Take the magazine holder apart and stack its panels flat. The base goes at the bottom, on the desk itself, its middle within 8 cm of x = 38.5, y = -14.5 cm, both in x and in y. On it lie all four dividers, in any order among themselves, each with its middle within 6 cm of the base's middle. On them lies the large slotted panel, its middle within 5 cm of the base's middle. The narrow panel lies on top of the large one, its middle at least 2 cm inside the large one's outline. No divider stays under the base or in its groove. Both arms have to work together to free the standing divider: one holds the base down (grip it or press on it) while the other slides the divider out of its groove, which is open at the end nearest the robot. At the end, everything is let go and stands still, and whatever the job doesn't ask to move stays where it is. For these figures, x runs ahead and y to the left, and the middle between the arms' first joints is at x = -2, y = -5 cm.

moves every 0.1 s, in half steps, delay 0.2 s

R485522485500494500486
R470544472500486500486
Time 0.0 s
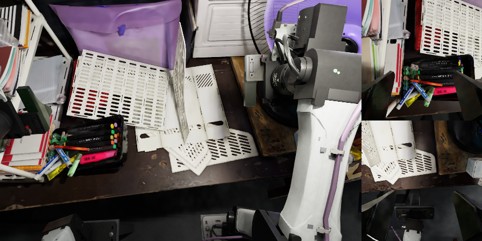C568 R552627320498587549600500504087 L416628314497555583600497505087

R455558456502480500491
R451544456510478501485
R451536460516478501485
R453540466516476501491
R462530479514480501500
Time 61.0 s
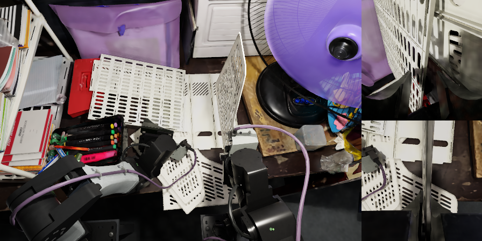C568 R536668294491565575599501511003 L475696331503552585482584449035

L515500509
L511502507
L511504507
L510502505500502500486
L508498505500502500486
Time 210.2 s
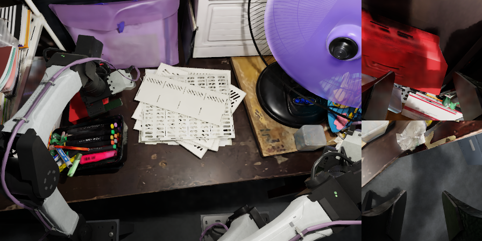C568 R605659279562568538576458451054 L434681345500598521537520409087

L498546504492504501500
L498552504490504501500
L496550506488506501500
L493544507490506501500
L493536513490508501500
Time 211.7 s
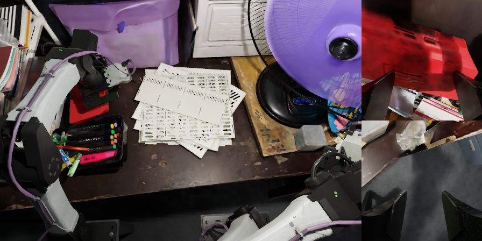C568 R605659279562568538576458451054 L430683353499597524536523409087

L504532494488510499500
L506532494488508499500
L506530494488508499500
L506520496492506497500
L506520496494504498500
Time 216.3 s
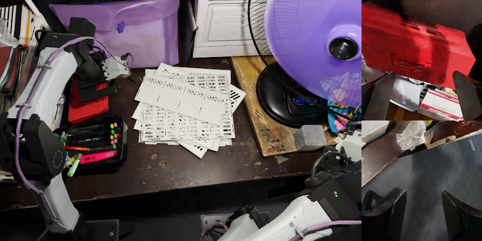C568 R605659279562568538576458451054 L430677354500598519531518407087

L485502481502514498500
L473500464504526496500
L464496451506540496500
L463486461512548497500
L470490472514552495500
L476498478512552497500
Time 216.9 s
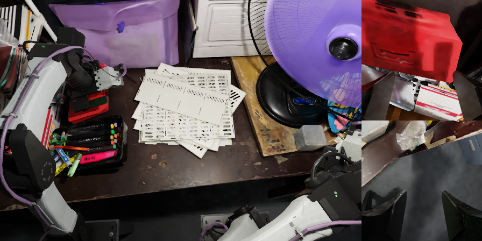C568 R605659279562568538576458451054 L425677345503598517525516404087

L485504489508546497500
L488510495506536498500
L492514497506528498500
L492516495504520498500
L494512500504516498500
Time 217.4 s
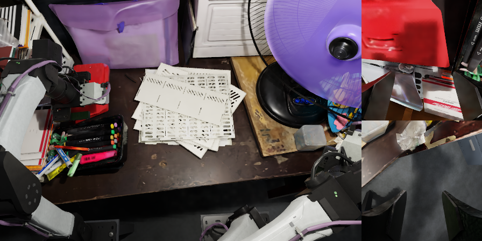C568 R605659279562568538576458451054 L419675338510598520505519402087

L494510506506512500500
L494512504504510500500
L494514502504510500500
L492514501504508500500
L494512502504508500500
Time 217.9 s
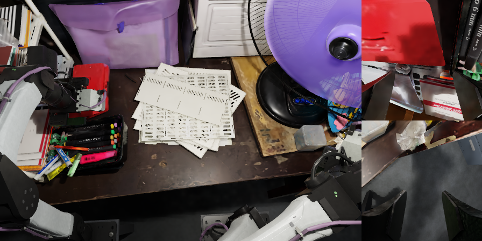C568 R605659279562568538576458451054 L417677336511597520501520402087

L498508506504508500500
L501504508504508500500
L503504510504508500500
L503504508502508498500
L503506508502508498500
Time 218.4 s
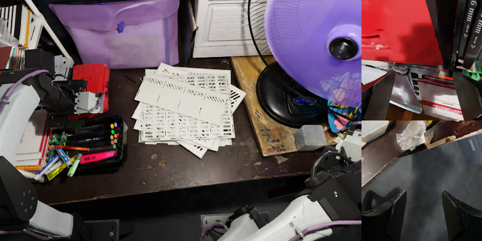C568 R605659279562568538576458451054 L415678335511597520501520402087

L504506506502506500500
L502506504
L500504502
hold
hold
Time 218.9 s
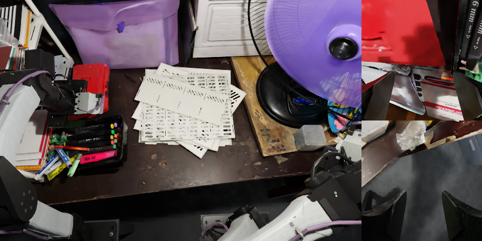C568 R605659279562568538576458451054 L416678336512597521498522402087

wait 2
L500508504
L502514506
L501520508
L501526508
L501530508
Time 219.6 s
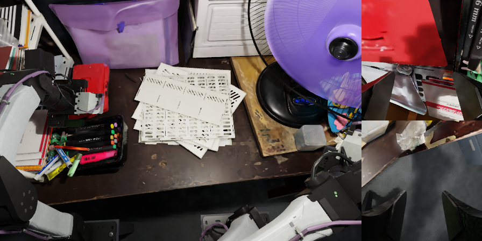C568 R605659279562568538576458451054 L416678337512597523497523403087

L502534506
L504540506494500500500
L504544504492500499500
L504538502492500499500
L502536502494500500500
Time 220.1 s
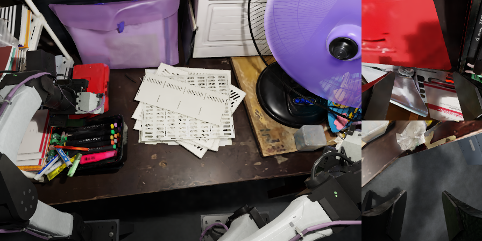C568 R605659279562568538576458451054 L415680338512596524497524403087

L504536502
L504534500494500500500
L504530500494500500500
L502526500494500500500
L502524498494498500500
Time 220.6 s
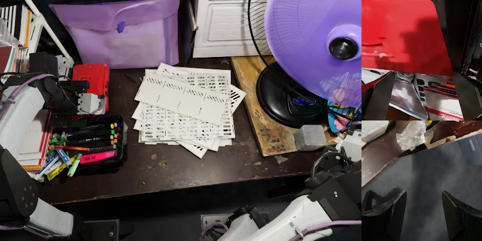C568 R605659279562568538576458451054 L415683338512596524497524403087

L504524498492500499500
L504524496492500499500
L502520496494498500500
L502510498
hold
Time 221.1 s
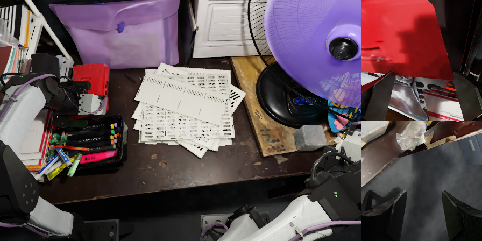C568 R605659279562568538576458451054 L415685339512597523497523403087

hold
hold
hold
hold
hold
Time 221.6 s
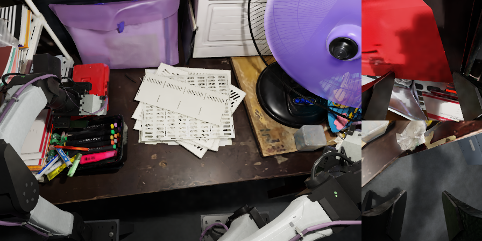C568 R605659279562568538576458451054 L416686339512597522497522403087

L498502504
L499502510
L499500516
L500498520
L500498524
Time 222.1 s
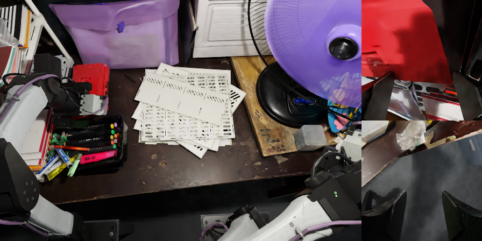C568 R605659279562568538576458451054 L416687338512597521498522402087

L500498524
L500498524
L500498522
L501498516
L499498510
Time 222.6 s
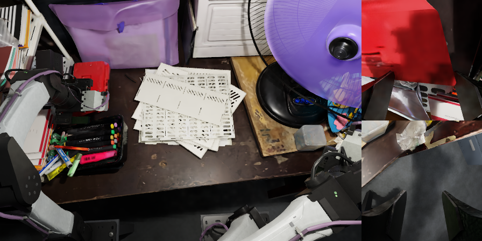C568 R605659279562568538576458451054 L416687342512597522498522403087

L500498506
L500498506
L500498506
L500498506
L498498504
L498496500
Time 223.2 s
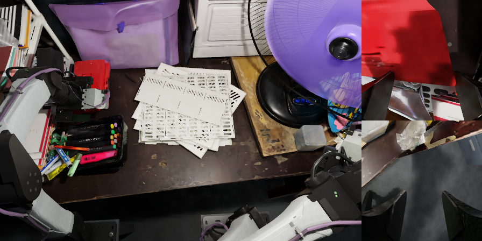C568 R605659279562568538576458451054 L416687344512597523498523403088

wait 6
L499496492
L499496488
L499494482
L502492476
L498468472
L495444465
L493420461
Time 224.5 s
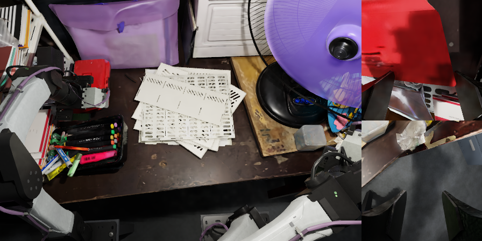C568 R605659279562568538576458451054 L416687344512597522498522403088

L491400467
L498388452510498503500
L508390428511496507500
L522394401511494509500
L529402386509490513500
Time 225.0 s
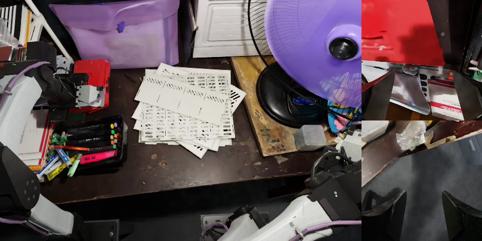C568 R605659279562568538576458451054 L416677340512597521499521402088

L534414378507488513500
L530422378505484512500
L524426378505482512500
L524428378507480515500
L511454409503482510500
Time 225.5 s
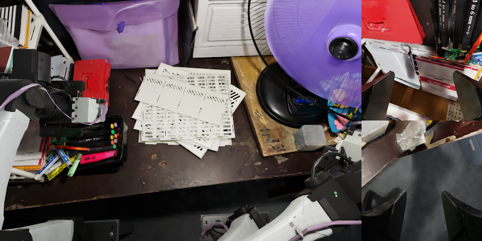C568 R605659279562568538576458451054 L423656323506595530499530405088

L497478442501484508500
L484496471498486506500
L485500487500490504500
L489500491502494502500
L491498493504494502500
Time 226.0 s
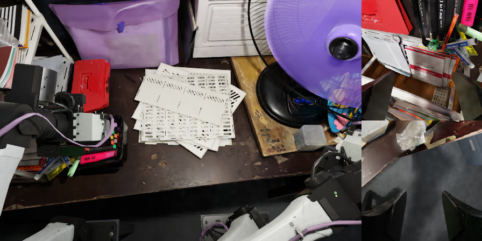C568 R605659279562568538576458451054 L428647309500595532502532405088

L492498495
L494500496
L496498496
L498498498
hold
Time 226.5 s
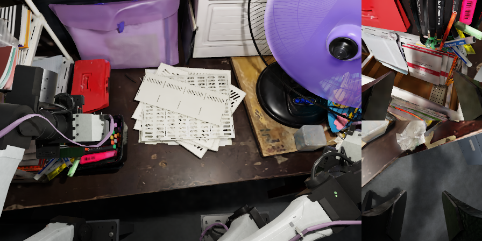C568 R605659279562568538576458451054 L426648308498595532504532405088

hold
hold
hold
hold
hold
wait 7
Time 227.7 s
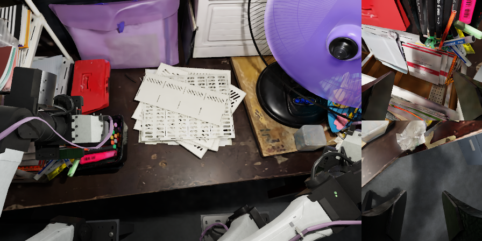C568 R605659279562568538576458451054 L426647308498595532505532406088

hold
hold
hold
hold
hold
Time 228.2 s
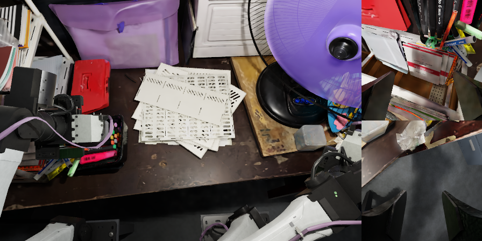C568 R605659279562568538576458451054 L426647308498594533505533406088

done
